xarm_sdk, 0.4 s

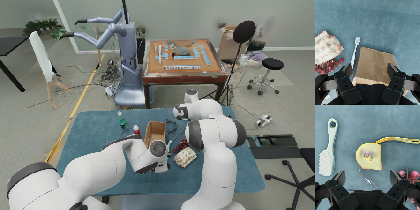R 639 -263 94, 1 -9 -100, -99 -11 0, 85. L 315 -30 170, 32 1 -95, -16 99 -5, 68. Camera -117 -55 1086, 69 4 -72, 2 -100 -3
right.set_servo_cartesian([638.6, -262.9, 93.8, -180.0, -5.0, -83.9])
right.set_gripper_position(850)
left.set_servo_cartesian([315.5, -29.6, 170.2, -177.3, 18.5, -169.7])
left.set_gripper_position(680)

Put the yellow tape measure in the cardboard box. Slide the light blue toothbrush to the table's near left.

right.set_servo_cartesian([642.3, -267.7, 90.2, -180.2, -6.3, -83.3])
left.set_servo_cartesian([322.9, -66.3, 113.1, -179.9, 19.6, -183.5])
